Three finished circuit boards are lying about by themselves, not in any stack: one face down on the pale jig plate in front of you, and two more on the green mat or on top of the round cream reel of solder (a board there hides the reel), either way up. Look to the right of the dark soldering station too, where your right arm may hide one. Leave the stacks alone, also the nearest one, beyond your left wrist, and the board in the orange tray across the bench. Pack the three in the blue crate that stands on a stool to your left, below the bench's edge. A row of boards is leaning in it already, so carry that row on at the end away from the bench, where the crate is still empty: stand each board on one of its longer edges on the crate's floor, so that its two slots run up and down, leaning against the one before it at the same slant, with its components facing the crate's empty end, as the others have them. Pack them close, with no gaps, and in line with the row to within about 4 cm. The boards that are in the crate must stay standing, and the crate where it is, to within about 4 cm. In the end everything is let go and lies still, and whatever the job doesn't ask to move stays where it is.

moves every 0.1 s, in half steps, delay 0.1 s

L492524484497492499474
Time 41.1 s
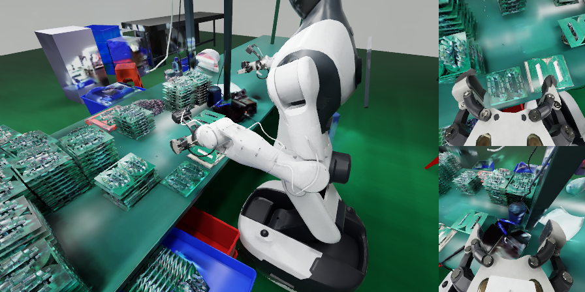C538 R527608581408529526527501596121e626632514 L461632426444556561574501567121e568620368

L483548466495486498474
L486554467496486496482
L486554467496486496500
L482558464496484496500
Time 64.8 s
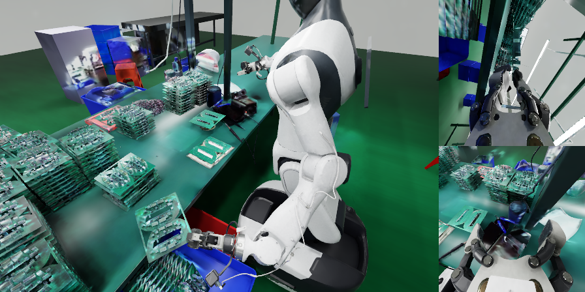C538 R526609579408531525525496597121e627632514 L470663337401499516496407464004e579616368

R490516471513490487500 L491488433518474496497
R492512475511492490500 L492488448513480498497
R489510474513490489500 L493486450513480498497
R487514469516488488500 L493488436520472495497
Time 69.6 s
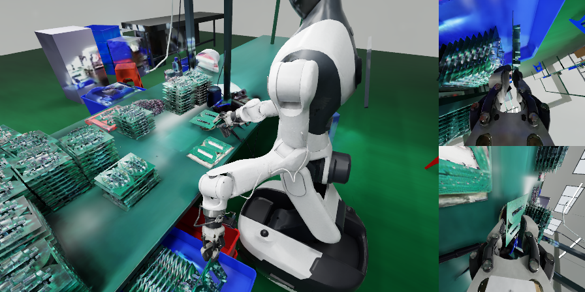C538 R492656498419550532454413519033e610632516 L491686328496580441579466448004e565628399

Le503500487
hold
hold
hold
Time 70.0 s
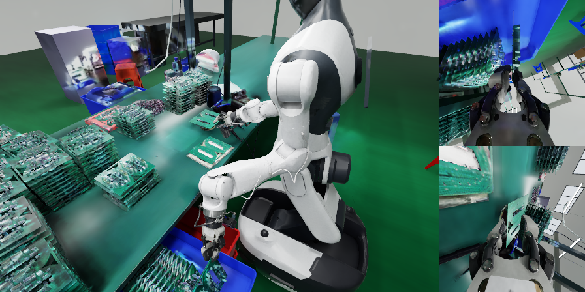C538 R492656498419550532454413519033e610632516 L491686328496581441579467449004e566628398

R496500497503498501500 L496502497497500499497
R496502496 L492504497
R495502494 L489506501496500497497
R496500496 L489504501
R495500494 L490506503
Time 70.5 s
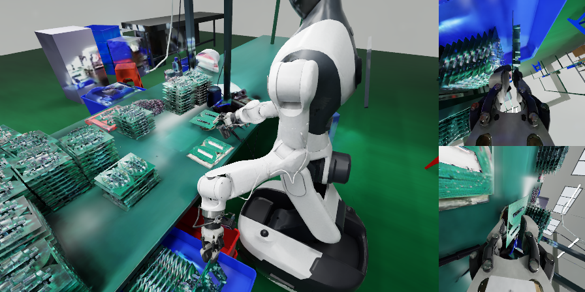C538 R491656497419549532454413518033e609632516 L490687327497579439579464450004e564628398

R495502494 L489506501497500499497e496500487
R494502492 L489508501496500500497e496500487
R496502496 L492506502
R496502496 L496506502496502497497
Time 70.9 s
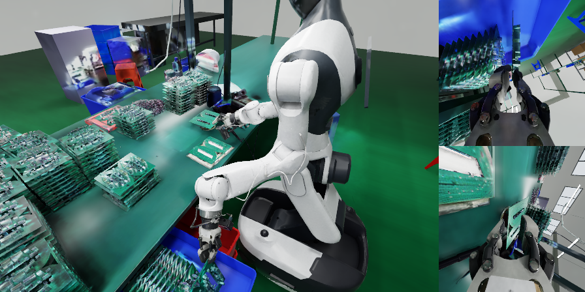C538 R490657496419549532454413518033e609632515 L488688327497578438579463450004e563628396

R494502496 L491506500
R494502496 L489508501497500499497
R495502498 L489504501
R495502498 L490506503497500499497
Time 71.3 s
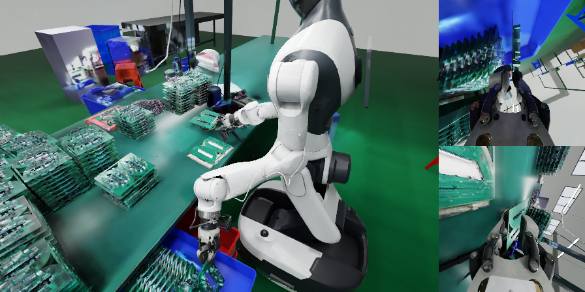C538 R490658496419549532454413518033e608632515 L487689327498577436578461451004e562628396

R495504498 L489506501
R493504499 L489508501497502499497
R496504500 L491504500
R496504500 L492506502
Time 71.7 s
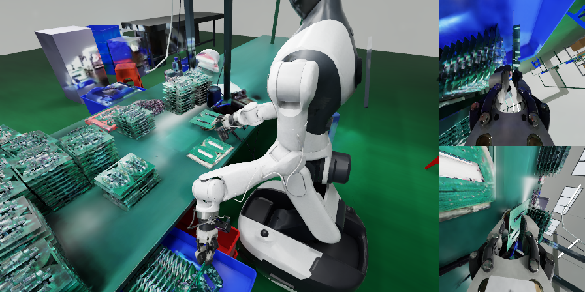C538 R489658495419549532454413518033e607632514 L486691327499575434577459451004e560629396

R494504501 L489506501
R494506501 L489506501497500499497
R496504500 L491504500
R496504502 L491506500
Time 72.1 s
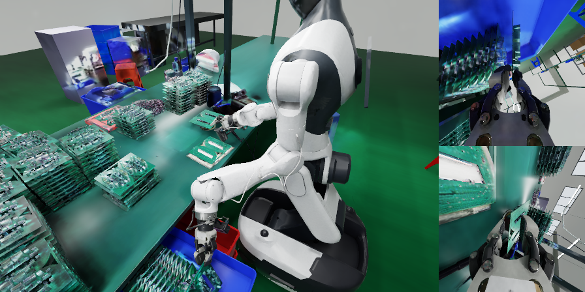C538 R488659496419549532454413518033e606632514 L485692327499575434577458452004e559629395

R494504501 L491508500e487502513
R493506504 L491508500e485502514
R495504503 L495508503
L494508501
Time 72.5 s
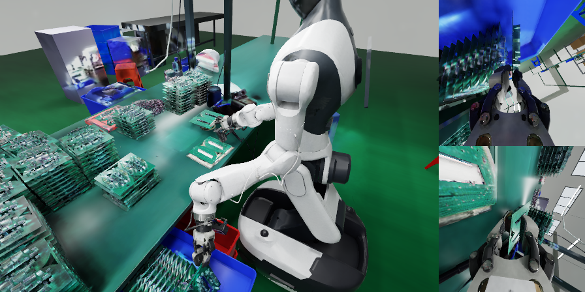C538 R487661496419549531454413518033e606632514 L483693327499574433577458452004e556629397

L493508499
L490508498
L493506499
L493506499
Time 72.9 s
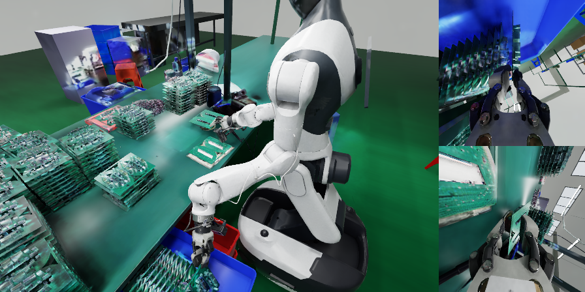C538 R487661496419549531454413518033e606632514 L482695326499574433576458451004e555629397

L495508498
L496506500e490500512
L498506501e491500513
L498510505
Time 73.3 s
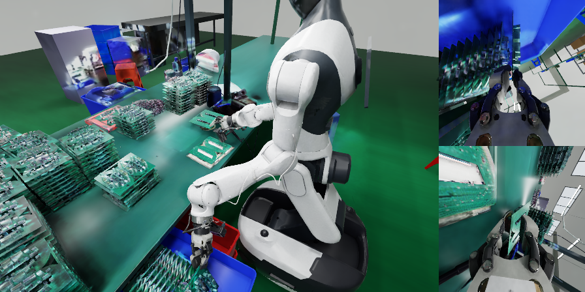C538 R487661496419549531454413518033e606632514 L481696326499574433577458452004e553629397

L500512504
L500510504
L501510502
L502510504
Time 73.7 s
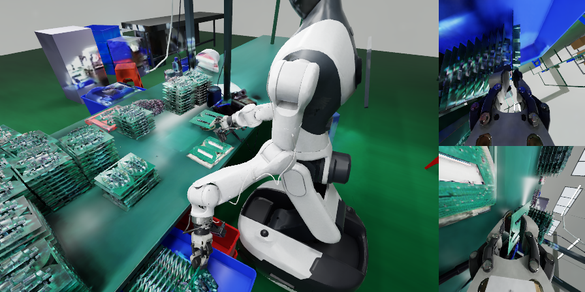C538 R487661496419549531454413518033e606632514 L481697326499574433577458452004e553629398

L500500500
L500500500
hold
hold
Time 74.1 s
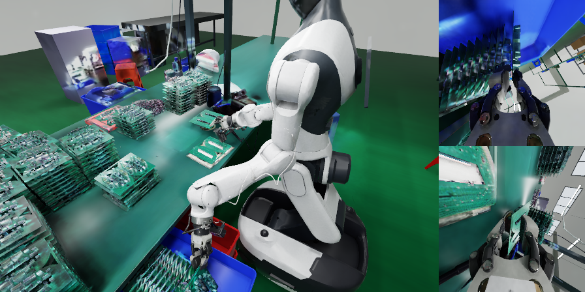C538 R487661496419549531454413518033e606632514 L481698326499574433577458452004e552629398

R496502502
R493502504
R491502504
R490502503
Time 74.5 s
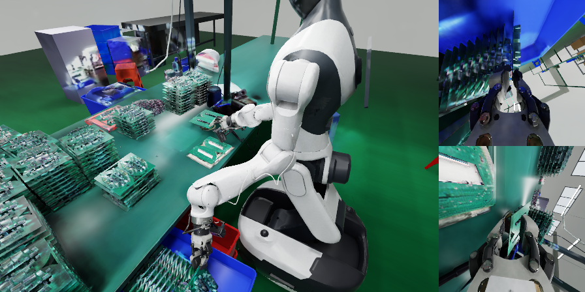C538 R486661496419549531454413518033e605632514 L481697326499574433577458452004e552629398

R488502504
R490502503
R491502504
R491504504
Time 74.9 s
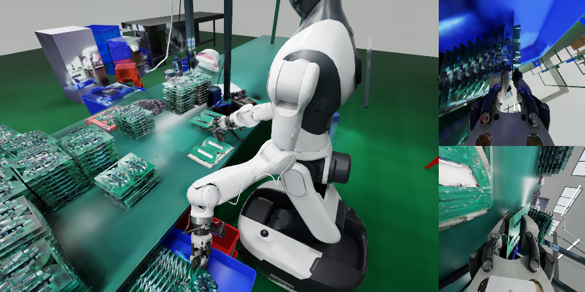C538 R484661497419549531454413518033e603632514 L481697326499574433577458452004e552629398

R491502504
R491502504
R488502504 Le497500513
R489504505 Le497500513
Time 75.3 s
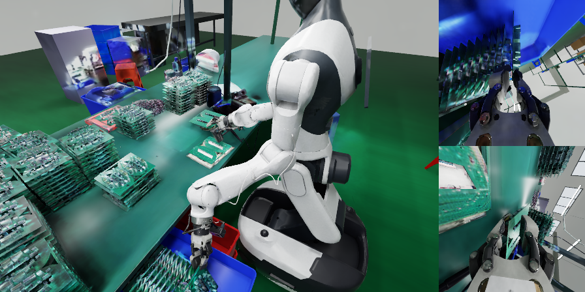C538 R482662498419549531454413518033e602632514 L481698326499574433577458452004e552629398

R500500500 L500500500
R500500500
hold
hold
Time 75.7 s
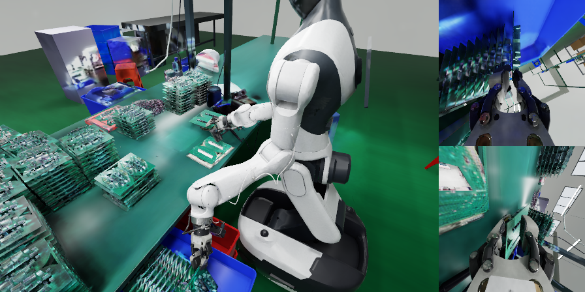C538 R481662498419549532454413518033e601632514 L481698326499574433577458452004e552629399

R500500500500500500468 L500500500500500500514
R500500500500500500468 L500500500500500500507
R500500500500500500480 L500500500500500500505
R502504499499500498490
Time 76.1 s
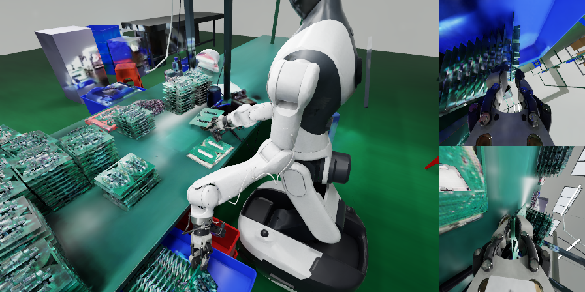C538 R481662498419549532455413518011e601632514 L481698326499575433577458452012e552629399

R502504499499500498490
R502504499500500500490
R502504499
R502504499
R502504499
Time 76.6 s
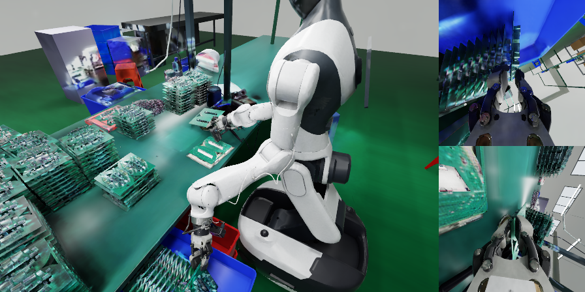C538 R481661498419549532455413518011e601632514 L481698326499575433577458452011e552629399

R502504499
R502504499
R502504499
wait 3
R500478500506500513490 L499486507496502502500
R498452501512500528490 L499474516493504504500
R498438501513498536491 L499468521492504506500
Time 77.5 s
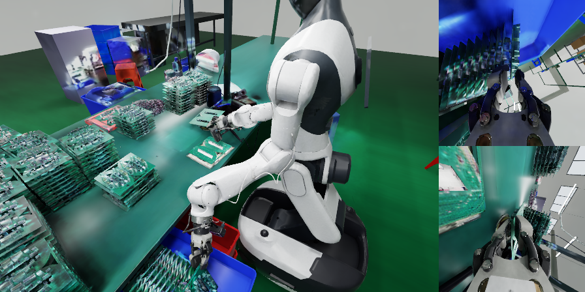C538 R481659499416543533460410515008e602632515 L480696327498573432577458452011e553629400

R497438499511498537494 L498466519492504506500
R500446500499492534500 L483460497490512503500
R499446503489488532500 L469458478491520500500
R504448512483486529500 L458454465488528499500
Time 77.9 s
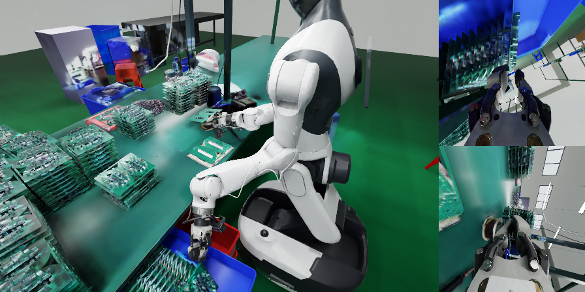C538 R481649498407520531483402512000e606631520 L478689329491569429574457449011e556629402

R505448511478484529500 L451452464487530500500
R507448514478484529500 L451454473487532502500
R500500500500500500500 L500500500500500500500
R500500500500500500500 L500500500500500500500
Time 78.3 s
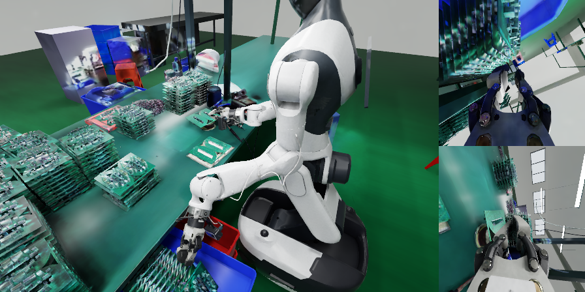C538 R482641500402508519497403524000e611630526 L469681324477564427564453439011e558629396

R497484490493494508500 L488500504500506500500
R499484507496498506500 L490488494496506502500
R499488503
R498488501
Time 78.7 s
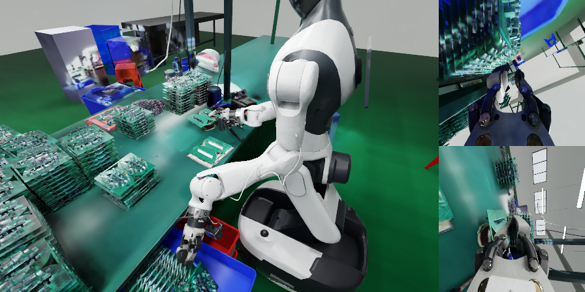C538 R482643500402509518496403525000e612630526 L469681324477564427564453439011e558629396

R498488501
R496488502
R496490502
R498492501
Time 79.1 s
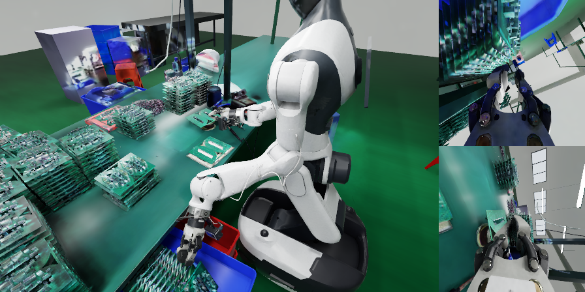C538 R482642500402509519496403525000e612630526 L469681324477564427564453439011e558629396

R499494498
R499498498
hold
hold
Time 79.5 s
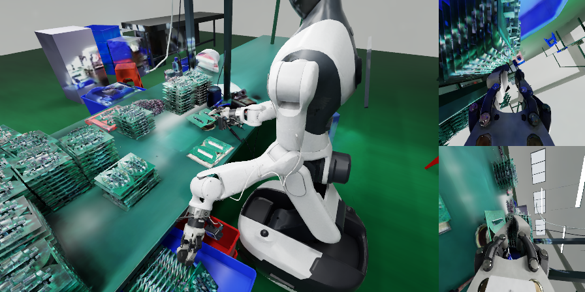C538 R482641499402508519497403525000e612630526 L469681324477564427564453439011e558629396

hold
R521506521506504495532
R545510540512506488532
R553514543513506485525
R553512543511506486507
R556512546511506486500
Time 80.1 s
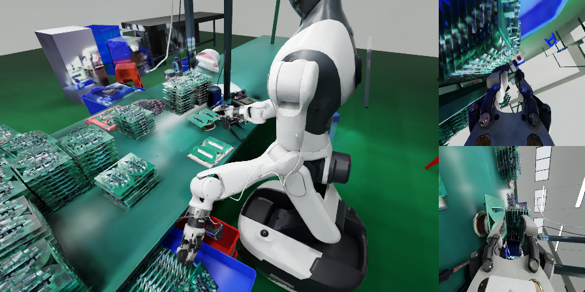C538 R488643506403513523491402519030e617628530 L469681324477564427564453439011e558629396

R553512545511506486500
R551518544511504486500
R549522545509504487500
R540520536508504489500
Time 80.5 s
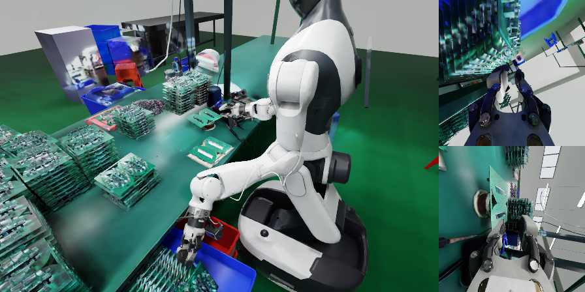C538 R498645514406520528482402512031e625625535 L469681324477564427564453439011e558629396

R528524529504502494500
R521530525503502496500
R519532524
R511522513
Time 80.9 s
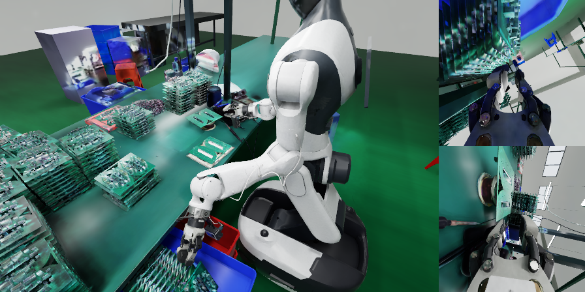C538 R505650522408524531478403508031e630622539 L469681324477564427564453439011e558629396

R508518512
R507518510
R508520512
R506518508
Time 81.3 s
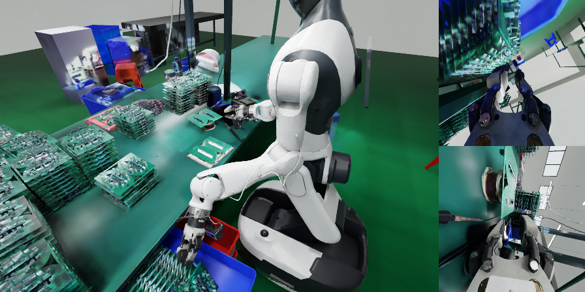C538 R506653524408524531478403508031e632621539 L469681324477564427564453439011e558629396

R504516509
R506516508
R506516508
R505514506
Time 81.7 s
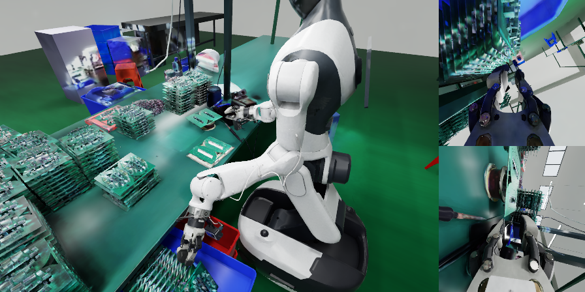C538 R507656525408524531478403508031e632620540 L469681324477564427564453439011e558629396

R502508504
R501504502
hold
hold
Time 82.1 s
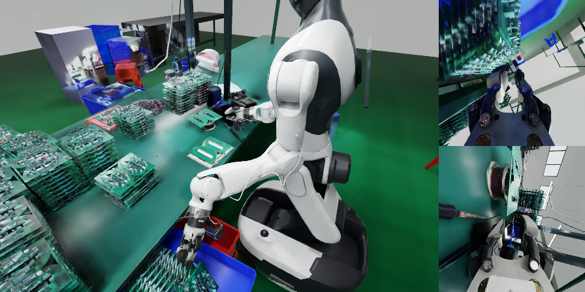C538 R507657526408524531478403508031e632620540 L469681324477564427564453439011e558629396

R496506502
R493508504
R491504504
R488502504
R487504504
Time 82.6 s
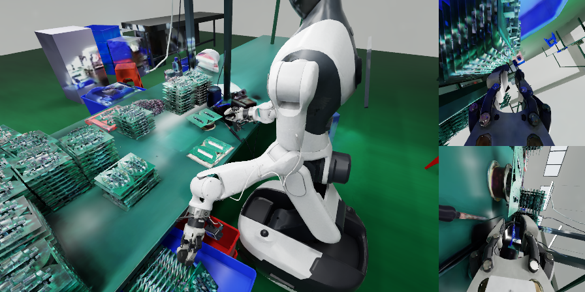C538 R506659527408524531477403508031e632621539 L469681324477564427564453439011e558629396

R488504504
R489504505501500497500
R488506504
R489504505
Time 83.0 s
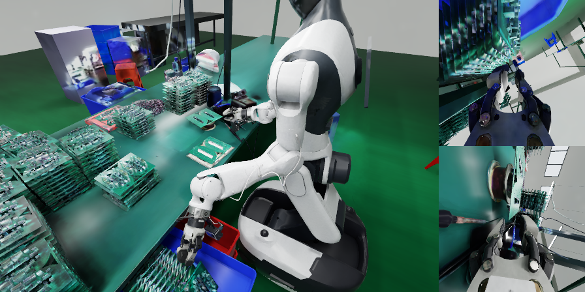C538 R504660527408525531476403508031e630621539 L469681324477564427564453439011e558629396

R488504504
R487504504
R488504504
R489506505
